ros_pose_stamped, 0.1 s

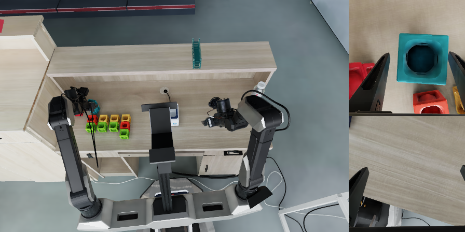R 326 -256 140, 54 18 -82, 22 -97 -6, 106. L 539 407 70, 62 -16 -77, -26 -97 -1, 64. Camera -190 -30 1108, 50 -3 -87, -10 -99 -2
right_pose: {position: {x: 0.3258, y: -0.2559, z: 0.1399}, orientation: {x: -0.949, y: -0.097, z: -0.293, w: 0.063}}
right_gripper: {position: 0.1060}
left_pose: {position: {x: 0.5386, y: 0.4066, z: 0.0699}, orientation: {x: 0.931, y: -0.125, z: 0.340, w: 0.041}}
left_gripper: {position: 0.0638}

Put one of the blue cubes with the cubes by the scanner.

left_pose: {position: {x: 0.5396, y: 0.4060, z: 0.0678}, orientation: {x: 0.931, y: -0.123, z: 0.340, w: 0.044}}
left_gripper: {position: 0.0300}
